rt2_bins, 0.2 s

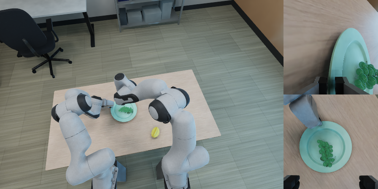R 531 103 245, 0 -1 -100, 90 -44 0, 78. L 548 252 40, 10 -68 -73, -13 -73 67, 10. Camera -92 -20 1358, 50 -2 -87, -5 -100 -1

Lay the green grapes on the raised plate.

0 128 128 128 128 128 128 0 128 129 123 140 135 122 255
